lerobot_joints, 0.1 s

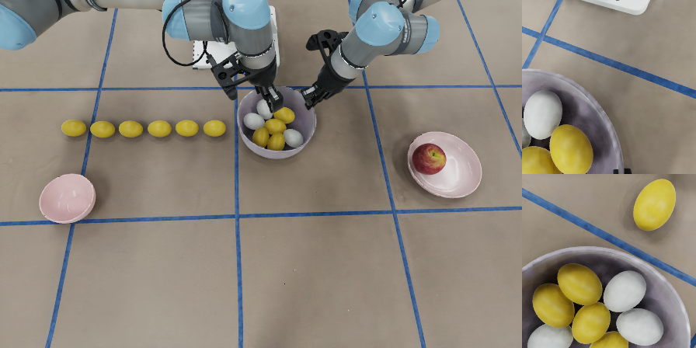R joints 22 -40 91 -89 112 141, 328 73 110, -9 18 -98, -89 -45 0, 65. L joints -28 -105 -108 -113 -119 81, 313 193 69, -11 -26 -96, -40 89 -19, 6. Camera 851 -3 802, -42 6 -91, 5 100 5
{"right_j1.pos": 21.6, "right_j2.pos": -39.9, "right_j3.pos": 90.8, "right_j4.pos": -89.1, "right_j5.pos": 111.7, "right_j6.pos": 141.0, "right_grip.pos": 74, "left_j1.pos": -28.2, "left_j2.pos": -104.6, "left_j3.pos": -108.4, "left_j4.pos": -113.1, "left_j5.pos": -119.1, "left_j6.pos": 81.4, "left_grip.pos": 7}

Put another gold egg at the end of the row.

{"right_j1.pos": 21.0, "right_j2.pos": -36.4, "right_j3.pos": 86.7, "right_j4.pos": -86.3, "right_j5.pos": 112.1, "right_j6.pos": 142.0, "right_grip.pos": 74, "left_j1.pos": -28.2, "left_j2.pos": -104.6, "left_j3.pos": -108.4, "left_j4.pos": -113.1, "left_j5.pos": -119.1, "left_j6.pos": 81.4, "left_grip.pos": 0}
